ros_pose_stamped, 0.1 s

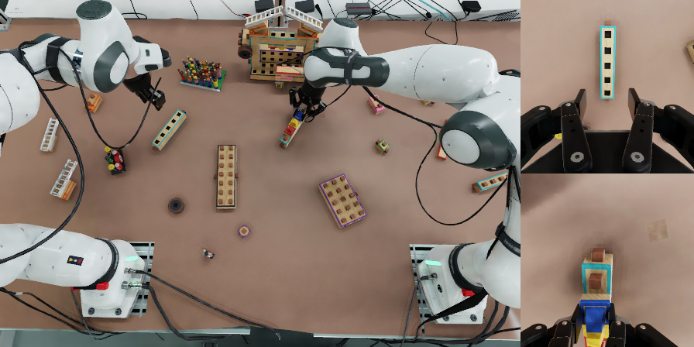R 511 -70 56, -26 25 -93, -51 -85 -8, 31. L 464 401 209, 0 0 -100, -51 -86 0, 50. Camera -49 58 1044, 33 1 -95, 1 -100 -1
right_pose: {position: {x: 0.5107, y: -0.0701, z: 0.0556}, orientation: {x: -0.950, y: 0.255, z: 0.160, w: 0.086}}
right_gripper: {position: 0.0309}
left_pose: {position: {x: 0.4639, y: 0.4012, z: 0.2087}, orientation: {x: 0.964, y: -0.266, z: -0.002, w: 0.002}}
left_gripper: {position: 0.0497}

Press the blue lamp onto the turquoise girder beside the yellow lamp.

right_pose: {position: {x: 0.5093, y: -0.0692, z: 0.0557}, orientation: {x: -0.953, y: 0.263, z: 0.142, w: 0.057}}
right_gripper: {position: 0.0000}
left_pose: {position: {x: 0.4637, y: 0.4012, z: 0.2087}, orientation: {x: 0.964, y: -0.266, z: -0.002, w: 0.002}}
left_gripper: {position: 0.0498}
